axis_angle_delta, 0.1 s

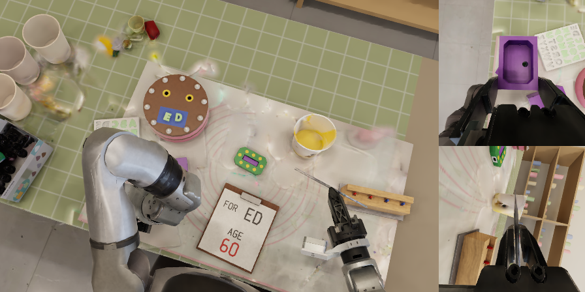R 264 -157 91, 84 50 -19, 7 25 97, 8. L 126 203 65, -2 52 -85, 100 6 1, 60. Camera 78 9 924, 24 8 -97, 31 -95 0

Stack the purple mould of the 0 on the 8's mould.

right gripper: 0.0
left position: -0.5 0.9 -1.0; rotation: 0.73 0.68 0.01 2.8; gripper: 1.9
